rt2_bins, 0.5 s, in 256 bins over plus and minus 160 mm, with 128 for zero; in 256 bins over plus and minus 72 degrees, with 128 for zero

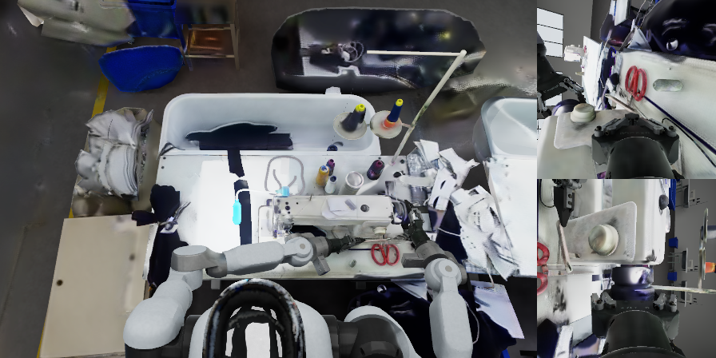R 421 -483 151, 86 10 -50, 50 1 87, 76. L 336 -357 52, 23 -86 -45, -20 41 -89, 0. Camera 7 -23 1416, 39 1 -92, 0 -100 -1

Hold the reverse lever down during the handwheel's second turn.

0 131 127 131 128 92 128 76 128 128 128 128 128 128 255
